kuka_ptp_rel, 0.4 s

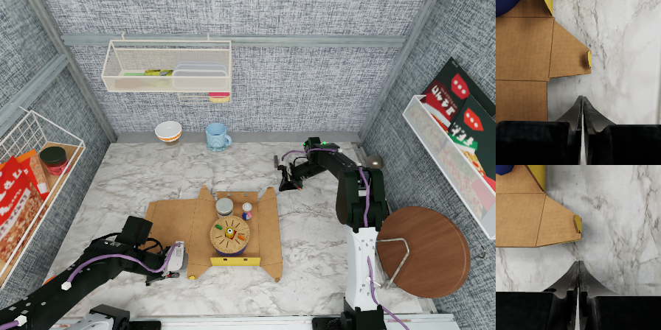R joints 4 137 109 -58 -51 -84, 464 -164 38, 0 78 -63, 100 0 0, 0. L joints -14 63 25 -39 42 71, 148 182 43, 2 -69 -72, -100 -2 -1, 0. Camera -76 -17 806, 65 -2 -76, -2 -100 1

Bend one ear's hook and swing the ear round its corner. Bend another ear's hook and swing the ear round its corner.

R: PTP_REL {A1 1.13, A2 -0.31, A3 -4.67, A4 6.26, A5 0.09, A6 2.68}
L: PTP_REL {A1 -3.27, A2 4.08, A3 -2.44, A4 7.99, A5 -0.63, A6 -2.70}
